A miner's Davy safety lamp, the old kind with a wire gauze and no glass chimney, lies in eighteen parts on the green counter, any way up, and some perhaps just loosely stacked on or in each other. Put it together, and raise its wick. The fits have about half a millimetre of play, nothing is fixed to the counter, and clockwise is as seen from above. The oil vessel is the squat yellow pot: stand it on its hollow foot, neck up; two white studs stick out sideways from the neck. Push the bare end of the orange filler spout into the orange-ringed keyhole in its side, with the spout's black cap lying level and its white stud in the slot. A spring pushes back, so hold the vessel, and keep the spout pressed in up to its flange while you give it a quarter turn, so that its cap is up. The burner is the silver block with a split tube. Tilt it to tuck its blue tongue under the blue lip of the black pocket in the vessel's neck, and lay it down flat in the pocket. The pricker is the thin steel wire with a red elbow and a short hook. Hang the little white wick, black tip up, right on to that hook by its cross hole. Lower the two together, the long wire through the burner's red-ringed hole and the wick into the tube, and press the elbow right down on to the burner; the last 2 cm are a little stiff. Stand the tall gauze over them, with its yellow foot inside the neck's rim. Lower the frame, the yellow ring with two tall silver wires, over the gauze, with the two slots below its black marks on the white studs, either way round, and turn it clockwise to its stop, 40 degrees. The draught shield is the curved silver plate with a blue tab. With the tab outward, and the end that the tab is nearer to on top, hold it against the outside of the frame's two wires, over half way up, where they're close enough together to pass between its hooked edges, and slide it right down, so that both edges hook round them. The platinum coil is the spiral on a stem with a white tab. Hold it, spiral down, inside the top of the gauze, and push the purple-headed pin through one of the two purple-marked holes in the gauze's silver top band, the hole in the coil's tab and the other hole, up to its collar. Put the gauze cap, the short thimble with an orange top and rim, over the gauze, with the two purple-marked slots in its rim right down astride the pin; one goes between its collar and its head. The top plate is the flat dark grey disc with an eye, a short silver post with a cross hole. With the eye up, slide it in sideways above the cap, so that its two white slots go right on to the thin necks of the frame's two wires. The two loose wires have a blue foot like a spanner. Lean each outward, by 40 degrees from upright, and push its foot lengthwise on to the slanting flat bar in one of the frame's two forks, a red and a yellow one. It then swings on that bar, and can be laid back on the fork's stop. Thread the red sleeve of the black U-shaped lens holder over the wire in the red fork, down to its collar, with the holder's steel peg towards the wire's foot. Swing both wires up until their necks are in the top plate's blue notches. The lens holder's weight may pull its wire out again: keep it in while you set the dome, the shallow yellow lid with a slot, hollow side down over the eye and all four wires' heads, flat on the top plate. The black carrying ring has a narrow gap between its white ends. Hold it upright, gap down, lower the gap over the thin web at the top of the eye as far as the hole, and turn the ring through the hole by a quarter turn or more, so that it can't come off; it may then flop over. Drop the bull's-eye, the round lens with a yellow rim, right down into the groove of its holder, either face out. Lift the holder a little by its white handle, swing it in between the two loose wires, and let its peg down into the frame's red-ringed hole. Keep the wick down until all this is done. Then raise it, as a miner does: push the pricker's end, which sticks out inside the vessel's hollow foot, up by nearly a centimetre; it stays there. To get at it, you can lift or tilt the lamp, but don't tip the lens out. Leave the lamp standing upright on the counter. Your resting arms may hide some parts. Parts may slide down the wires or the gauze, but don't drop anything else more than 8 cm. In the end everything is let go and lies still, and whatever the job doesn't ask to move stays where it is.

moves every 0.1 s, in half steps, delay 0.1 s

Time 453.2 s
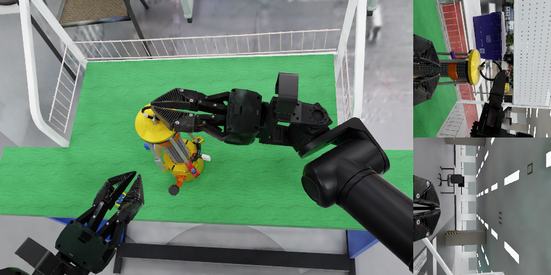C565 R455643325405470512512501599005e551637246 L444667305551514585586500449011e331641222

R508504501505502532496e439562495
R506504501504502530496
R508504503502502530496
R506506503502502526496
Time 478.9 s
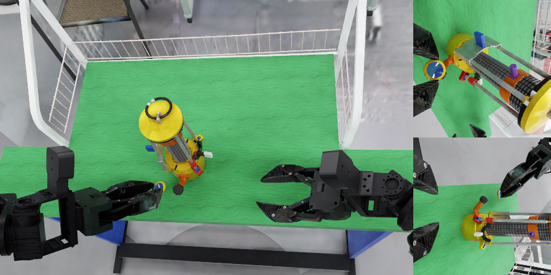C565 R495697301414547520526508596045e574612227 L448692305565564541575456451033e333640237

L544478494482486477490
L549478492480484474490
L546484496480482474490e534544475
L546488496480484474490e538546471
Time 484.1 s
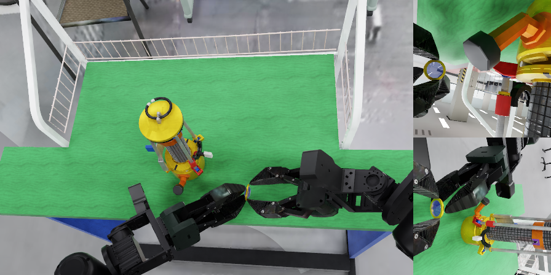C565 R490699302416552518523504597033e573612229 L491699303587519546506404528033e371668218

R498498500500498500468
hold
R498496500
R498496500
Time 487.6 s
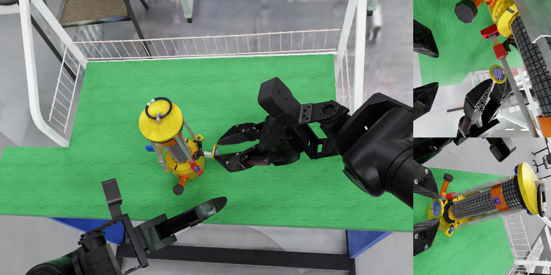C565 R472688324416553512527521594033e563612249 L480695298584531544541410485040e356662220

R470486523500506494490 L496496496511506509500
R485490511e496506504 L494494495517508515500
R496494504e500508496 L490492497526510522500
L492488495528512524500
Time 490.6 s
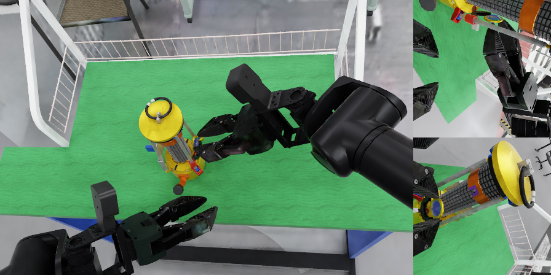C565 R465689326417555509526524593033e559614254 L475691296578542547563448442040e348656227

R500510496
R500508498
R500506500
R500506500
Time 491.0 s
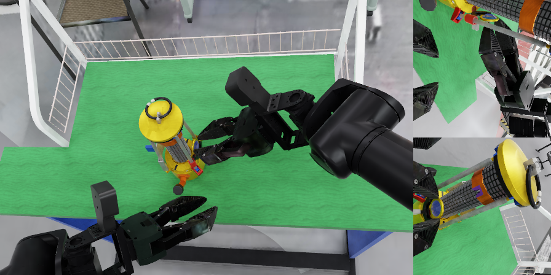C565 R465691325417555508526525593033e558615254 L475691296578542547563448442040e348656227

R500506500
R500508500
R500508500
R500504502
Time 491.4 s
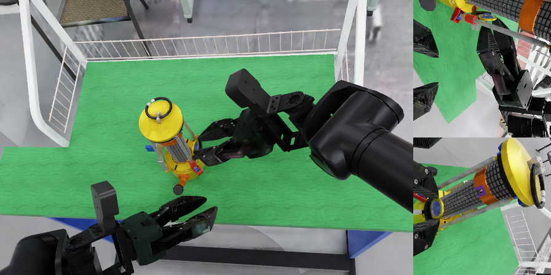C565 R465692325417555508526525593033e558615255 L475691296578542547563448442040e348656227

hold
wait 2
R502502502498500500514
hold
hold
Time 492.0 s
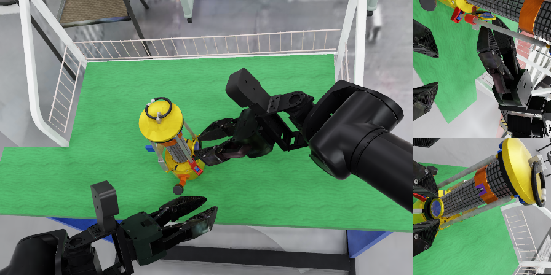C565 R465692326417555508526525593042e558615255 L475691296578542547563448442040e348656227

R500500500500500500495
R500500500500500500492
R500500500500500500493
hold
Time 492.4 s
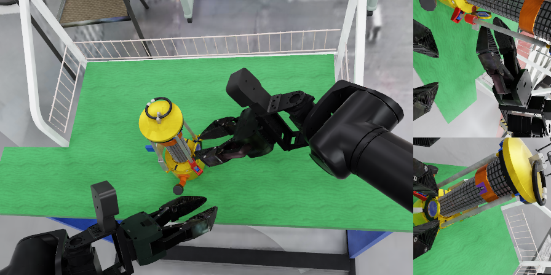C565 R465692326417555508526525593037e558615255 L475691296578542547563448442040e348656227

hold
hold
R510498497504500500500
R520498494506500500500
R520506494508500499500
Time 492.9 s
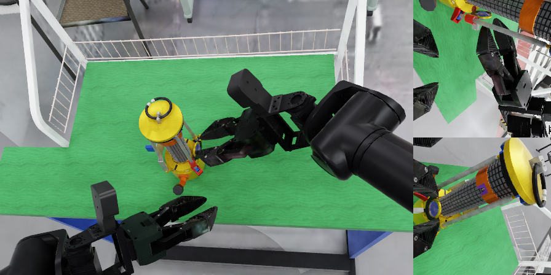C565 R467692325417555510526522594036e559615253 L475691296578542547563448442040e348656227

R511514493510498499500
R505518494510498499500
R504518496510500499500
R502516496508500499500
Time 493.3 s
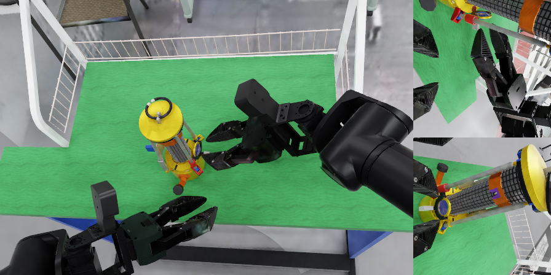C565 R468695325417555513525516595036e560616251 L475691296578542547563448442040e348656227

R502516496506500500500
R502516498506500498500
R502516498508500497500
R500510498506500500500
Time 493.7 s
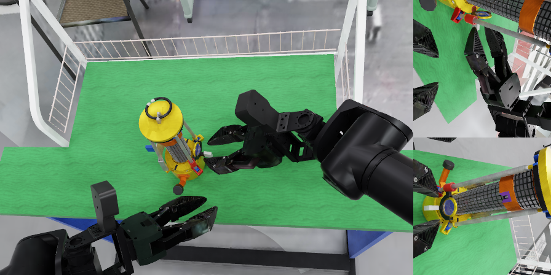C565 R469698324418555516525510596036e560618250 L475691296578542547563448442040e348656227

R502506496
hold
hold
hold
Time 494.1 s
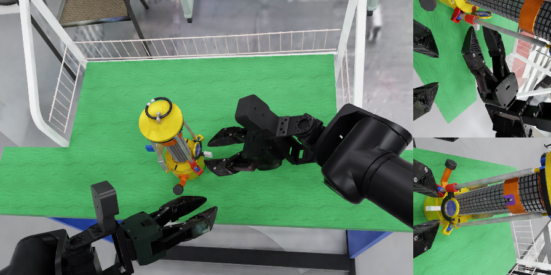C565 R469699324418555516525510596036e561618250 L475691296578542547563448442040e348656227

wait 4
R500500500500500500464
R500500500500500500464
R500500500500500500474
R500500500500500500492
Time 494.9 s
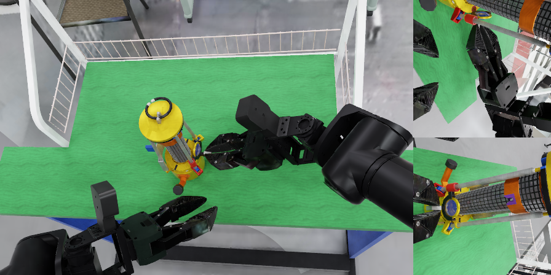C565 R469699324418555516525510596006e561618250 L475691296578542547563448442040e348656227

R500500500500500500495
R500500500500500500495
R500500500500500500495
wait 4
R500496500502500500495
R498494502504500500495
R498492502
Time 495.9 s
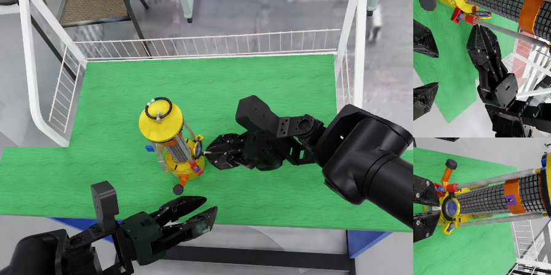C565 R469699324418555517525509596006e561618250 L475691296578542547563448442040e348656227

R498490502504500500495
R498488502506500500495
R498486502
R496490502502496500495
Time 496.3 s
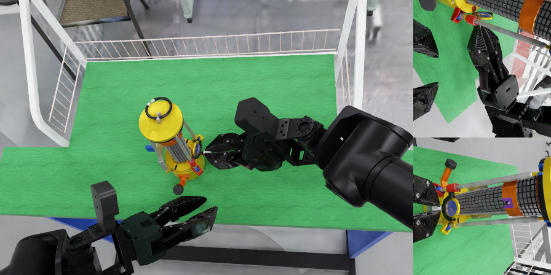C565 R469697324418555518525506596006e561618249 L475691296578542547563448442040e348656227

R496494502502494500495
R496496504502494502495
R498496504500494502495
R498498504500494500495
